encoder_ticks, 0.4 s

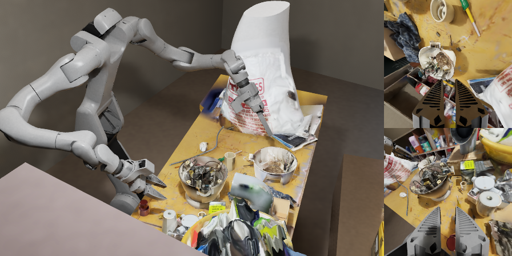R joints -130 -52 44 -132 66 -49 18, 340 -284 116, 50 46 -73, 37 -88 -31, 45. L joints 43 37 19 -98 64 -43 -68, 655 205 159, 57 -15 -80, -29 88 -38, 36. Camera 888 -1465 1308, -28 78 -56, 94 34 0
565,1461,2550,543,2798,1489,2251,45,2537,2474,2262,937,2781,1561,1278,36

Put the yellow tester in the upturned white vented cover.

497,1463,2519,505,2617,1592,2232,48,2525,2501,2289,934,2764,1586,1285,36
